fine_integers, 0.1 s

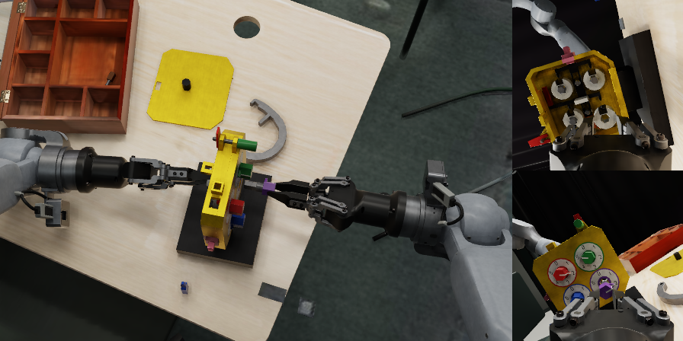R 450 151 80, -21 98 0, 85 18 -50, 19. L 427 255 80, 32 -95 4, 25 5 -97, 33. Camera 108 33 1015, 35 15 -92, 40 -92 0
44958,15080,8041,-13025,-9415,-6554,1871,42674,25475,7960,-722,19321,-19169,3306

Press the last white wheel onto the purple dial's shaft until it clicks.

44850,15349,8096,-13004,-9379,-6535,0,42697,25495,7941,-720,19312,-19175,0
